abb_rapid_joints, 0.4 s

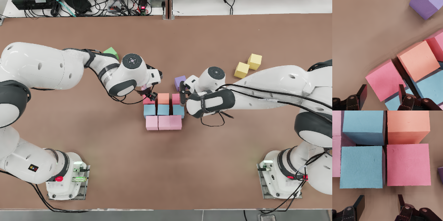R joints 69 19 -14 -137 42 162 -72, 308 -98 36, -2 21 -98, 100 0 -2, 56. L joints -25 13 -24 -135 13 152 -28, 345 127 92, 6 -5 -100, -52 -85 1, 55. Camera -93 18 1039, 35 1 -94, -1 -100 -1
T_ROB_R: MoveAbsJ [69.4,19.0,-13.7,-136.9,41.8,162.2,-72.0], vmax, fine, tool0;
T_ROB_R: g_MoveTo 55.6;
T_ROB_L: MoveAbsJ [-25.1,12.8,-23.7,-135.4,13.0,151.6,-27.9], vmax, fine, tool0;
T_ROB_L: g_MoveTo 55.1;

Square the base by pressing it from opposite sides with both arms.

T_ROB_R: MoveAbsJ [68.5,20.8,-12.9,-136.3,43.3,164.0,-74.5], vmax, fine, tool0;
T_ROB_R: g_MoveTo 55.2;
T_ROB_L: MoveAbsJ [-14.0,4.2,-33.3,-148.1,-3.3,161.7,24.7], vmax, fine, tool0;
T_ROB_L: g_MoveTo 54.7;
